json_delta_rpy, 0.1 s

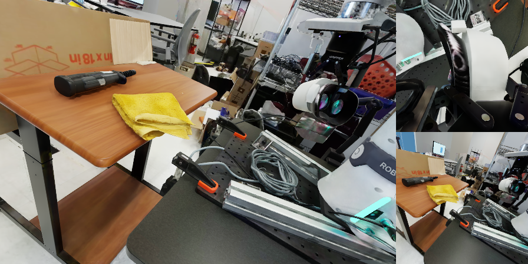R 146 -199 161, -11 9 -99, 76 -63 -14, 80. Camera 235 439 253, 27 -82 -51, -83 -46 30

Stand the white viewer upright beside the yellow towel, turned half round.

{"arm": {"position": {"x": 12.6, "y": 2.6, "z": 0.2}, "rotation": {"roll": 0.1, "pitch": 0.0, "yaw": 4.1}, "grip": 0.45}}
